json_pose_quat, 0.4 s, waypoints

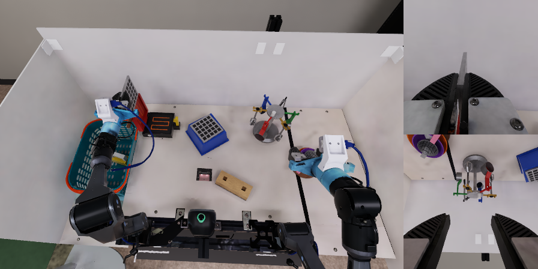R 208 -285 483, 78 -2 -63, 1 100 -2, 63. L 449 369 440, 100 -1 -6, -1 -100 9, 8. Camera -89 29 1077, 50 3 -86, 4 -100 -1
{"right": {"position": [0.208, -0.285, 0.483], "rotation": [0.429, 0.000, 0.903, -0.009], "gripper": 0.063}, "left": {"position": [0.449, 0.369, 0.440], "rotation": [0.034, 0.728, 0.026, 0.684], "gripper": 0.008}}

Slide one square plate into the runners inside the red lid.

{"right": {"rotation": [0.430, -0.001, 0.903, -0.009], "gripper": 0.064}, "left": {"position": [0.451, 0.368, 0.432], "rotation": [0.033, 0.728, 0.025, 0.684], "gripper": 0.000}}
